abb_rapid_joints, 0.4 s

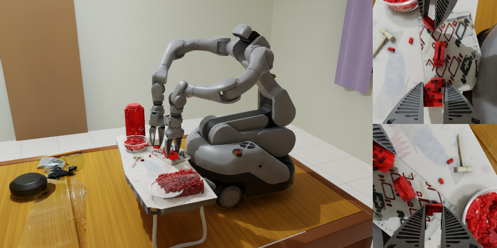R joints 44 -31 -125 -88 86 -47 7, 516 -107 48, 10 15 -98, 87 -49 1, 37. L joints -14 36 83 -103 -28 72 -40, 470 63 58, 4 -16 -99, -98 -22 -1, 50. Camera 958 1697 854, -31 -89 -34, -94 33 0
T_ROB_R: MoveAbsJ [43.9,-31.4,-124.8,-88.1,86.5,-46.9,7.0], vmax, fine, tool0;
T_ROB_R: g_MoveTo 37.4;
T_ROB_L: MoveAbsJ [-13.7,36.3,83.2,-103.3,-27.6,72.2,-39.7], vmax, fine, tool0;
T_ROB_L: g_MoveTo 49.7;

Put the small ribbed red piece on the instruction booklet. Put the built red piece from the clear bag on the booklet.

T_ROB_R: MoveAbsJ [42.5,-31.4,-124.7,-87.8,86.2,-46.3,6.4], vmax, fine, tool0;
T_ROB_R: g_MoveTo 30.8;
T_ROB_L: MoveAbsJ [-12.7,35.0,84.7,-103.2,-31.8,71.5,-34.6], vmax, fine, tool0;
T_ROB_L: g_MoveTo 41.8;
